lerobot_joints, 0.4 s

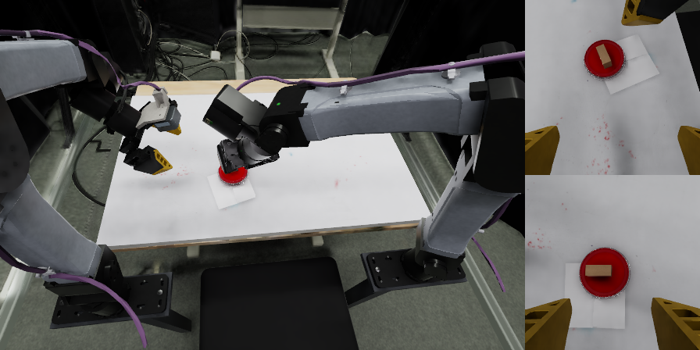R joints 62 106 78 -37 21 41, 255 44 114, 50 18 -85, 29 -96 -3, 59. L joints 0 97 69 -68 41 98, 276 198 130, -8 -66 -75, -99 12 0, 92. Camera -110 62 583, 55 -10 -83, -11 -99 5
{"right_j1.pos": 61.9, "right_j2.pos": 105.6, "right_j3.pos": 77.6, "right_j4.pos": -36.9, "right_j5.pos": 21.0, "right_j6.pos": 41.1, "right_grip.pos": 64, "left_j1.pos": -0.4, "left_j2.pos": 97.1, "left_j3.pos": 68.9, "left_j4.pos": -67.6, "left_j5.pos": 41.5, "left_j6.pos": 98.4, "left_grip.pos": 99}

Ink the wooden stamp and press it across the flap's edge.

{"right_j1.pos": 63.0, "right_j2.pos": 99.6, "right_j3.pos": 73.5, "right_j4.pos": -38.4, "right_j5.pos": 21.7, "right_j6.pos": 42.4, "right_grip.pos": 64, "left_j1.pos": -0.4, "left_j2.pos": 97.1, "left_j3.pos": 68.9, "left_j4.pos": -67.6, "left_j5.pos": 41.5, "left_j6.pos": 98.4, "left_grip.pos": 100}
